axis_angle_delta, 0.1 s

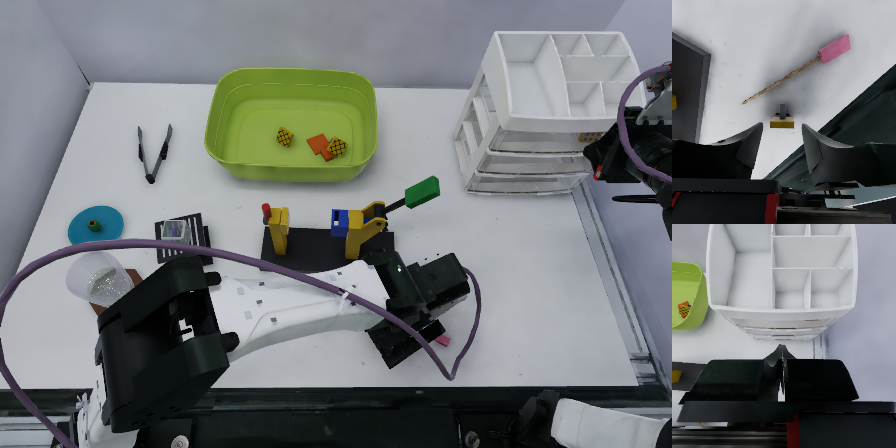R 398 -416 230, 90 2 -43, 2 -100 -1, 0. L 160 -88 32, 12 -20 -97, -87 -49 0, 64. Camera -3 6 704, 49 -3 -87, -1 -100 3

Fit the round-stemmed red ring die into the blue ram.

right position: 0.1 0.0 -0.2; rotation: 0.48 0.61 -0.63 0.2
left position: 0.0 -0.1 -0.3; rotation: 0.28 0.07 -0.96 0.6; gripper: 6.4
